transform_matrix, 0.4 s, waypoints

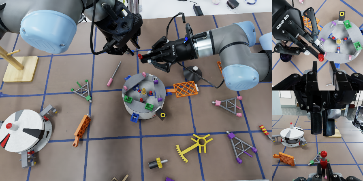R 530 -31 291, 6 92 -38, 100 -4 6, 11. L 525 6 355, 4 -37 -93, -65 69 -31, 25. Camera 171 -8 803, 42 2 -91, -4 -100 -4
right matrix: -0.037 0.998 0.058 0.530 0.385 -0.040 0.922 -0.031 0.922 0.056 -0.382 0.291; gripper: 0.011
left matrix: -0.756 -0.653 0.044 0.525 -0.620 0.692 -0.370 0.006 0.211 -0.307 -0.928 0.355; gripper: 0.025

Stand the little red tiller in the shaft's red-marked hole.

right matrix: -0.047 0.997 0.056 0.527 0.375 -0.034 0.926 -0.029 0.926 0.065 -0.372 0.294; gripper: 0.000
left matrix: -0.755 -0.654 0.046 0.525 -0.621 0.691 -0.371 0.006 0.211 -0.308 -0.928 0.355; gripper: 0.024
